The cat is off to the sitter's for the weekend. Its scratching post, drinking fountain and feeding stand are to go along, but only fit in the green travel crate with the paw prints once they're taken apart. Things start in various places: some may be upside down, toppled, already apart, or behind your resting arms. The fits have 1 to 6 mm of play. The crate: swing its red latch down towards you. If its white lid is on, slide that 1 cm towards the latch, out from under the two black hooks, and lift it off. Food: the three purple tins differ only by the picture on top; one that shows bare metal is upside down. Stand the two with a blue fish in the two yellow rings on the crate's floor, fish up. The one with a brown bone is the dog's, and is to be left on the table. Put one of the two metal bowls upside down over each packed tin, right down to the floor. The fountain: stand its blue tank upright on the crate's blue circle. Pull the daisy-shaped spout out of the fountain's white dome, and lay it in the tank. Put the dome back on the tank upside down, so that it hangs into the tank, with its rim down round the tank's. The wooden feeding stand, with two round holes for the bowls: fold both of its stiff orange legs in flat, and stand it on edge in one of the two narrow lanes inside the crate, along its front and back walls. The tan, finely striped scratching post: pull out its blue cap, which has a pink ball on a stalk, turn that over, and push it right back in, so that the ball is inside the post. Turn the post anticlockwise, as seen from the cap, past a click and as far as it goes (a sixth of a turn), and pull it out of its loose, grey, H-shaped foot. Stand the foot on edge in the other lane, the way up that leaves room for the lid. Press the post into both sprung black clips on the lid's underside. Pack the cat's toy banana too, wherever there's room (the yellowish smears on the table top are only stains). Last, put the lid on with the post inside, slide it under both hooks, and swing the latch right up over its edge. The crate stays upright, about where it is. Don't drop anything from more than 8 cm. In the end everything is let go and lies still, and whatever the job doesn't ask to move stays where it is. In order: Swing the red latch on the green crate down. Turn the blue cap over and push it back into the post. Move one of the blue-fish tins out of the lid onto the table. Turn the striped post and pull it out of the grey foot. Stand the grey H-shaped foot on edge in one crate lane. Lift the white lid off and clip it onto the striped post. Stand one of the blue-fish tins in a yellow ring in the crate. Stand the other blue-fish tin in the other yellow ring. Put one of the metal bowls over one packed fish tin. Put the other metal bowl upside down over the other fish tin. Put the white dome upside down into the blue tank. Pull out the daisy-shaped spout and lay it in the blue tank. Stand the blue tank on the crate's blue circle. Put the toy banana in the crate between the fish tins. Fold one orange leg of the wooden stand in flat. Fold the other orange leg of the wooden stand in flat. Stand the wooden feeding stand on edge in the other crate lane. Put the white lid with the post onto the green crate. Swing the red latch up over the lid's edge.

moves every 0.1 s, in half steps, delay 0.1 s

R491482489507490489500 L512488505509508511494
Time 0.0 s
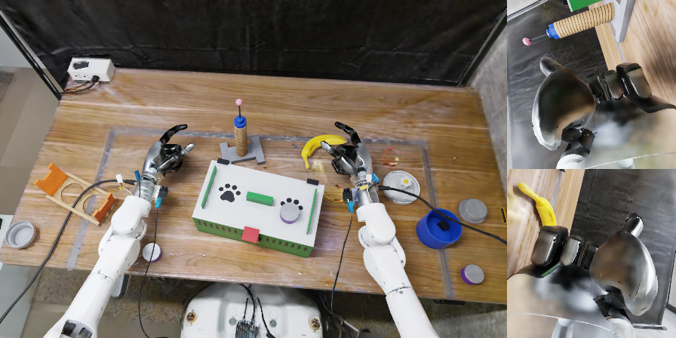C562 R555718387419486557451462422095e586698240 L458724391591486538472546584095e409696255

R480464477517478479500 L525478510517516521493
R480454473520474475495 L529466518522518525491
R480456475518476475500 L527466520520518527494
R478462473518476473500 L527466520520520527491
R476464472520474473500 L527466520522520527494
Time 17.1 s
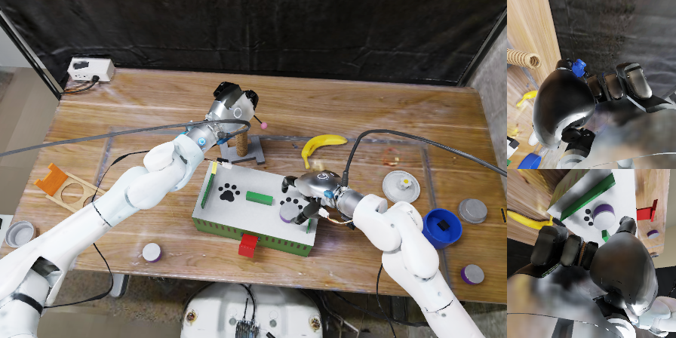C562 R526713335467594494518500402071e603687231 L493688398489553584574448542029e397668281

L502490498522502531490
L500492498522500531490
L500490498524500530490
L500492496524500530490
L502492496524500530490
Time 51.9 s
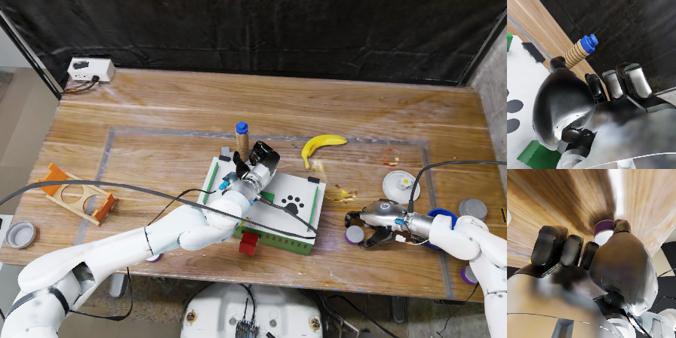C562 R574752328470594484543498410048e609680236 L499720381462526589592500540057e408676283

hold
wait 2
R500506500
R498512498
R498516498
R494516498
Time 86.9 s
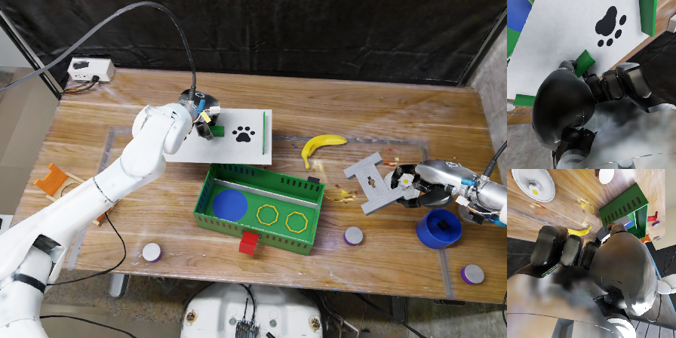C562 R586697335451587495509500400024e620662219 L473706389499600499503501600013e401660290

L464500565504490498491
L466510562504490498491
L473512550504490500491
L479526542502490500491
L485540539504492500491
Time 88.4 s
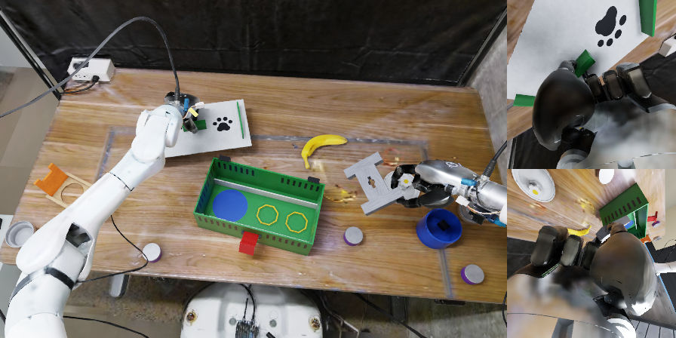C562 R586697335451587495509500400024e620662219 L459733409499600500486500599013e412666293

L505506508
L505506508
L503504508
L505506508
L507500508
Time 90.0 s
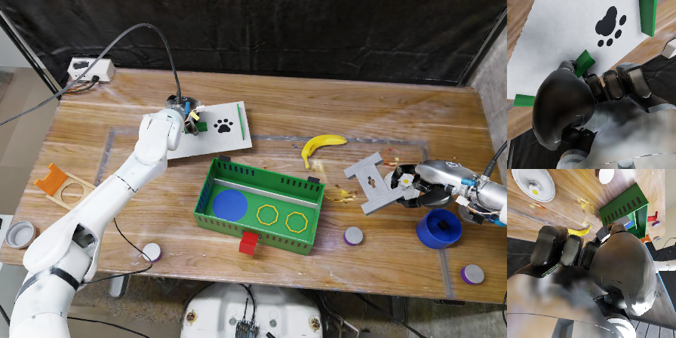C562 R586697335451587495509500400024e620662219 L459737410500600501485499599013e414667293

L502504502
L504510504
L502510502502500500491
L500514500
L500520498
L500520496
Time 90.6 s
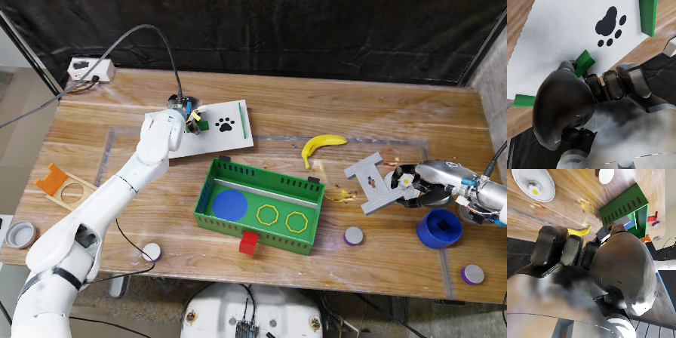C562 R586697335451587495509500400024e620662219 L460738411501600503485498599013e415668293

L502520494
L500522494
L498520494
L498520494
L500522496
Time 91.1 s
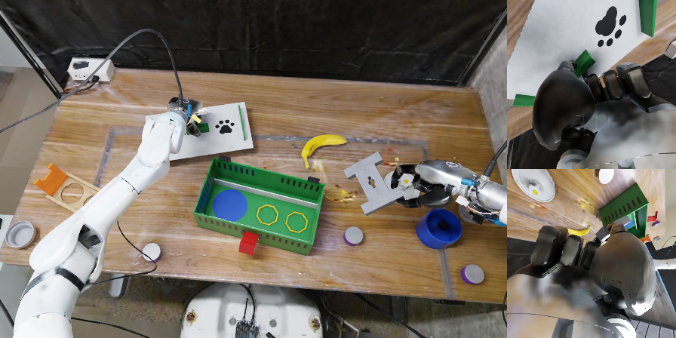C562 R586697335451587495509500400024e620662219 L460740411501600503485497599013e416669293

L500522494
L497524492
L497528492
L497528490
L497530488
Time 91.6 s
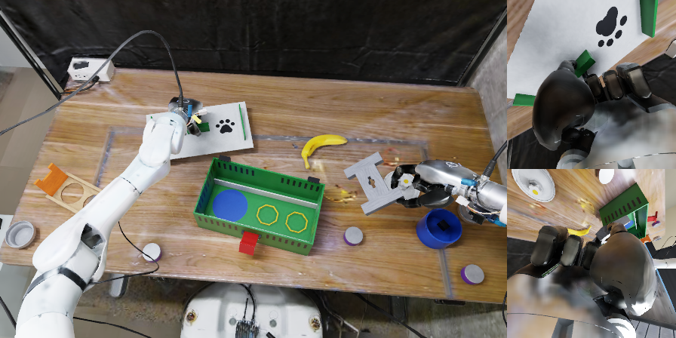C562 R586697335451587495509500400024e620662219 L460741412501600504485496599013e417669293

L497532488
L497530488
L497522488
L499516490
L499514492
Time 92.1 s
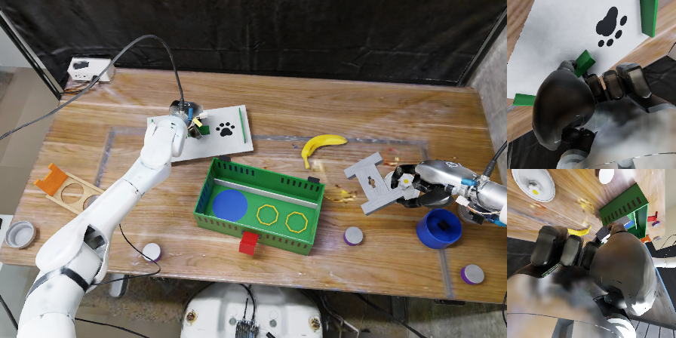C562 R586697335451587495509500400024e620662219 L460744412501600503485497599013e418670293

L497512492
L498512494
L498508496
L500506496
L500504496
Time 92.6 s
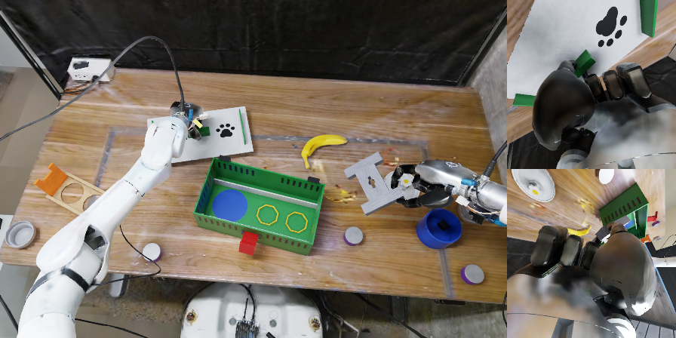C562 R586697335451587495509500400024e620662219 L460745411500600503485497599013e418670293

L500504498
L500504498
L500504498
L500504498500500502525
L500504498500500502525
L500504496500500500517
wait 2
L496496504
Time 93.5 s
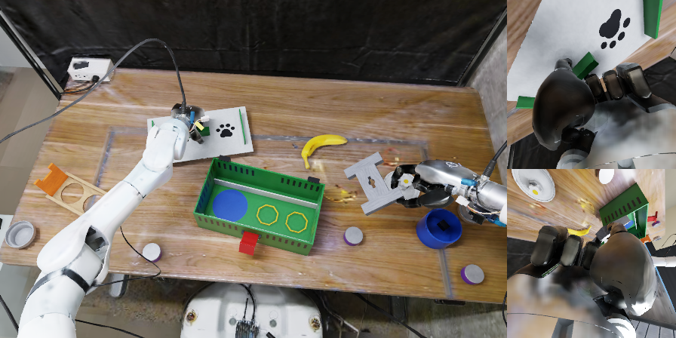C562 R586697335451587495509500400024e620662220 L461746410500600502486498599031e418670293

L496496502
R480502505506492496490 L498466502
R463504513513482489490 L498438502
R461504513513482489490 L502434506
R457500517515482487490 L495438490502504500500
R447502520519476483490 L490444469500508498500
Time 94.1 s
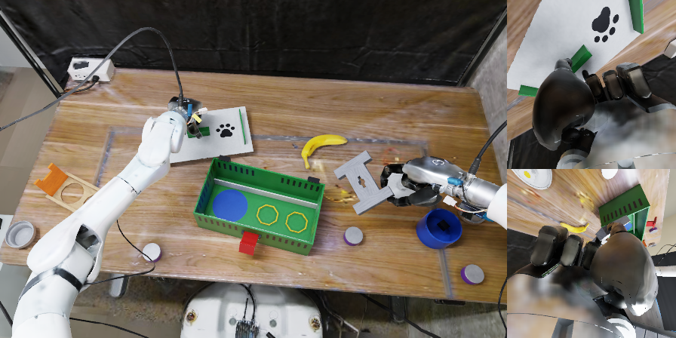C562 R579698337458591498520508402024e620663223 L460736409500600502486498599031e412668291

R443502518519476485490 L478466449500512498507
R453498517517480487490e494512530 L475492434500516496507
R459498517515482489490e492514529 L475508424498518496500
R457496517515482489490 L473510424498516498506
R457498517515482489490 L473508426498516498506
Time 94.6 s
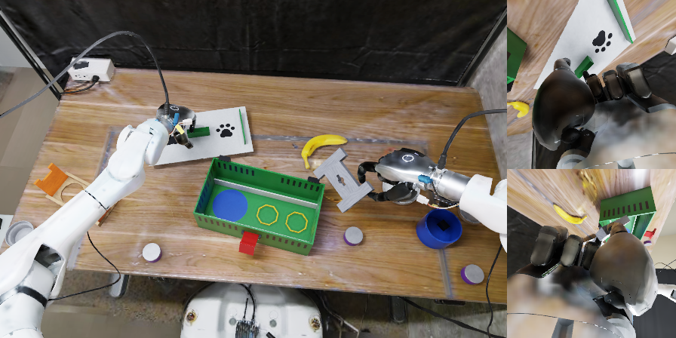C562 R568700341470595505539517410024e619664230 L455731395503600501498499600040e396666282

R457496515515482489490 L475508426498518496500
R457498515513482489490 L473508426498518496506
R455498517513482489490 L471508426498516498505
R455498517515482489490 L471508426498516498500
R471494510510490495490 L483508453500510500500
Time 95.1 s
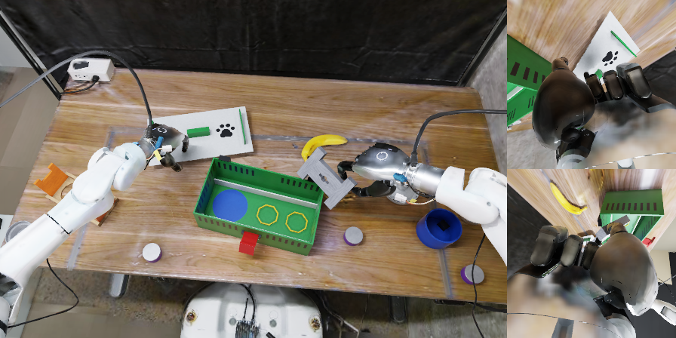C562 R558701344479597512555522419024e617666237 L449732377507600499513500599046e383662269

R471494510510490495490 L481508453500510500506
R467500512511486491490 L482504439498514496506
R455500513513480489490 L471508426498516498500
R471496510510488493490 L479506455498510500500
R473494512510490493490 L483508451498510498506
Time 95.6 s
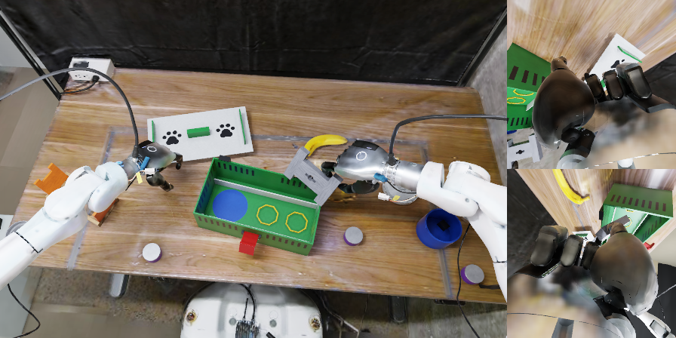C562 R551701346484597519565524428024e615668243 L444733364508600498523500597051e375654259

R467500514513486491490 L482504439498514496506e479474459
R455500513515482491490 L471510426498516498500e477464453
R453498513513482489490 L473510424498516498506
R455498513513482489490 L471512422496516498505
R455498515515480489490 L471510422496516498500
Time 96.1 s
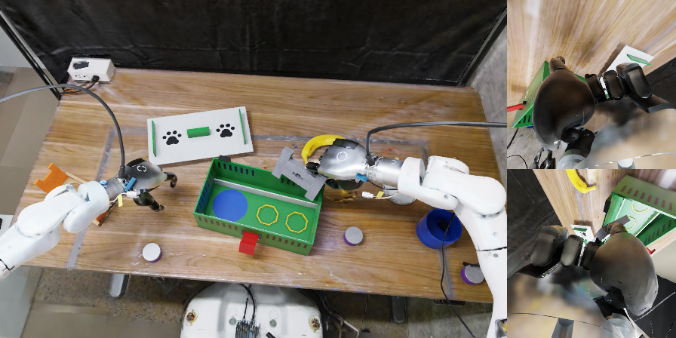C562 R542702350491596528576524440024e612670249 L439734349511599496536500593060e371647251

R471496510510488495490 L483508451498510498500
R471496510508490495490 L480512447498510498506
R467500512511486491490 L475512432496514498506
R455502513513482489490 L471514422496514498500
R471498510510488493490 L480512445496508498500e497514460
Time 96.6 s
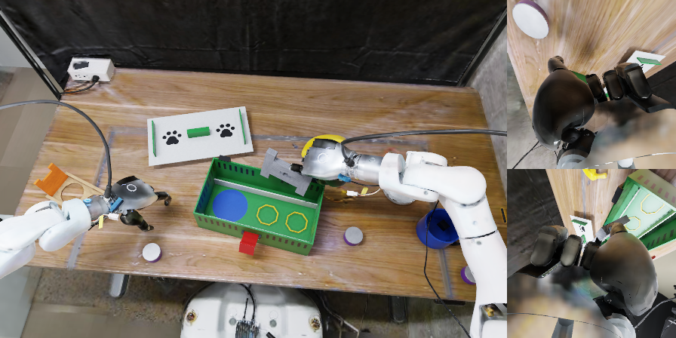C562 R534703352495593537585523453024e608671256 L435734336512599494546499589065e369645242

R471496510510488493490 L480514441496510498506e499532452
R467500512511486491490 L479508435498514494506
R455500513513482491490e488490531 L473506430498514494500
R455508513513482489490e490488529 L476530446498510496500e507552455
R459516513513482487490 L483554461498506496500e512562471
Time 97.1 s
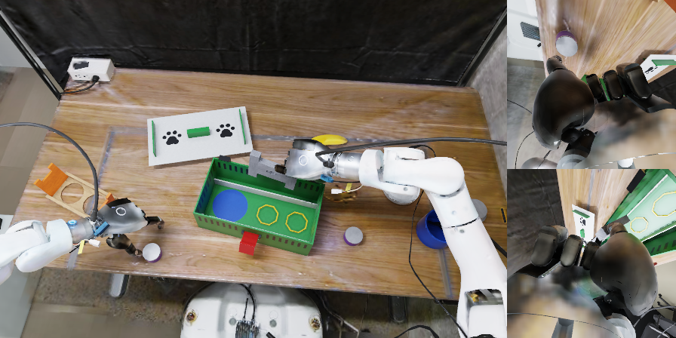C562 R526704356498589545592520466024e604671261 L429738321512599491557501582069e369650232

R468512508509486491490 L496546478
R478530504506492498490 L502518494
R490550505e501504492
R494558498e505502490 Le509528491
R500552494 Le511532489
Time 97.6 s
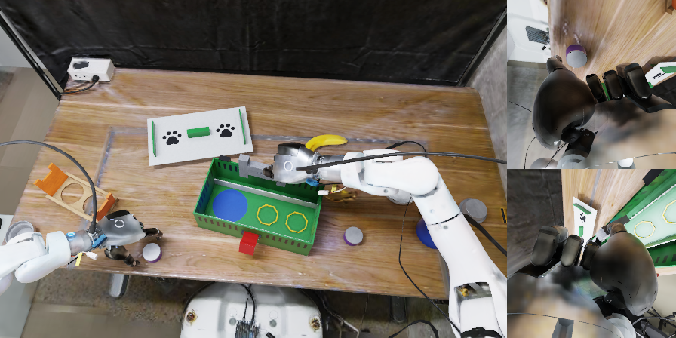C562 R521712357497586550595518474024e602672264 L428744317513599490557501582069e371658229

R504540498 L504498504
R502534498 L500498504
R502528498
R500524498
R500520498 Le508520493
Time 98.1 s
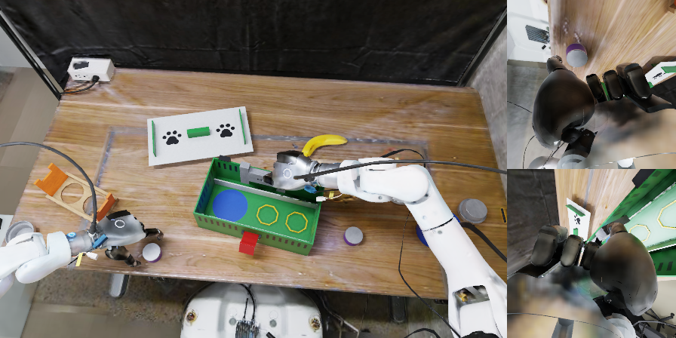C562 R522719358498586550595517473024e602673262 L429744318514598490557500582069e372661228

R498520496 Le508520493
R498520498
R498520498
R500514498
R500506496
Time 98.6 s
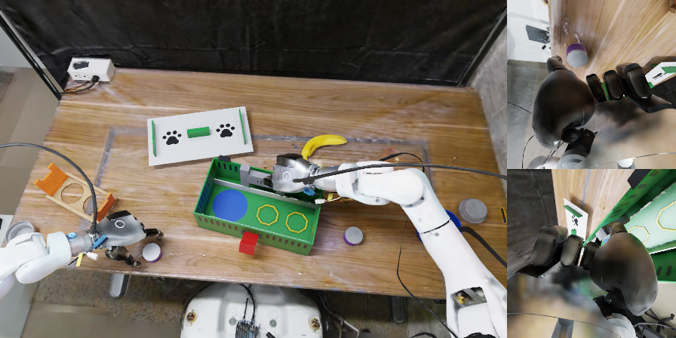C562 R522722357498587550595517473024e602674262 L429744318514598490557500582069e372663227

R498504498
hold
hold
hold
R502506502
R506510504
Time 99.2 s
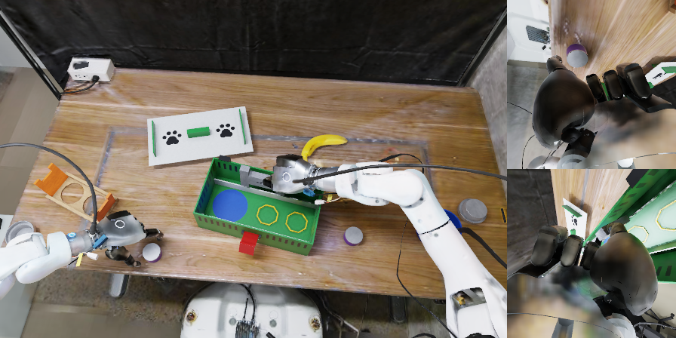C562 R522723357498587550595518473024e602674261 L429744318514598490557500582069e373663227

R506512506
R506512506
R506512506
R504508506
R504510506
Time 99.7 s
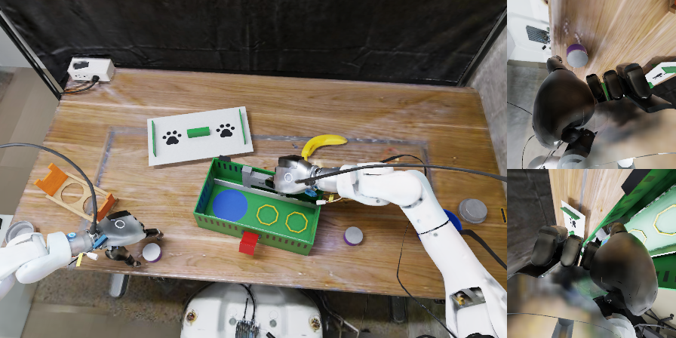C562 R523726358498587550595517473024e602674261 L429744318514598490557500582070e373663227

R504510506
R504510504
R500512504
R500514502
R500514500
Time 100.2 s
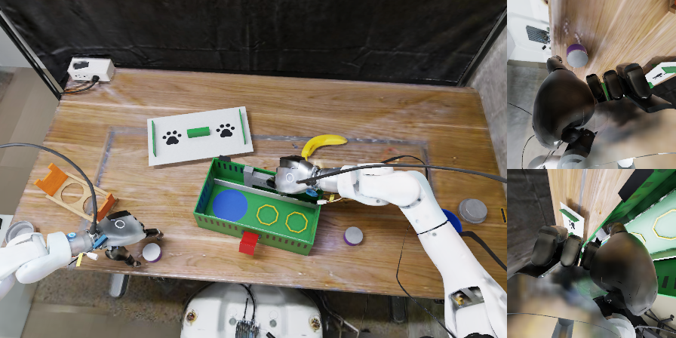C562 R524729360498587550595517473024e601675261 L429744318514598490557500582070e373663227

R500514498
R498514498
R498514498
R498514500
R500516500
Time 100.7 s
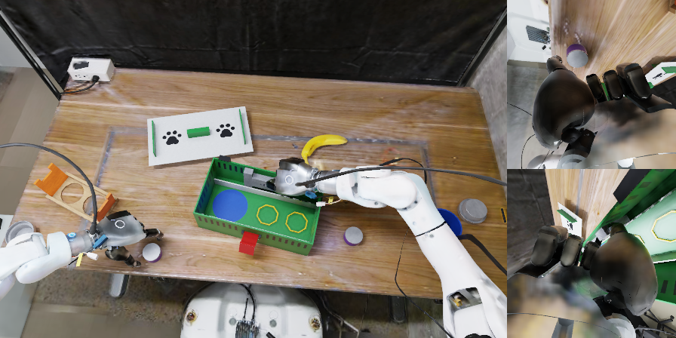C562 R524732360498587550595517473024e601676261 L429744318514598490557500582070e373663227

R500516498
R500516498
R500516498
R500514498
R498514498
